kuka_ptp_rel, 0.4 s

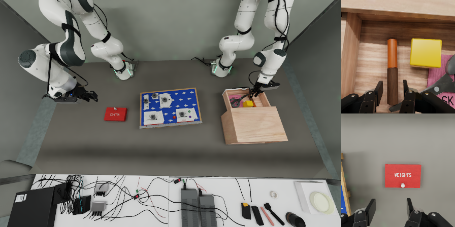R joints 12 -11 -10 -114 -2 103 5, 500 -508 396, 0 0 -100, -1 -100 0, 55. L joints 1 -25 34 -170 20 167 6, 374 691 170, 36 5 -93, 15 -99 0, 37. Camera 833 38 1054, -33 -4 -94, 0 100 -4

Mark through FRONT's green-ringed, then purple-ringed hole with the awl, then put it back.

R: PTP_REL {A1 -0.01, A2 -0.17, A3 -0.03, A4 -0.12, A5 0.00, A6 -0.01, A7 -0.05}
R: GRIP(54.9)
L: PTP_REL {A1 -0.05, A2 0.06, A3 0.05, A4 0.02, A5 -0.05, A6 0.04, A7 0.04}
L: GRIP(36.4)
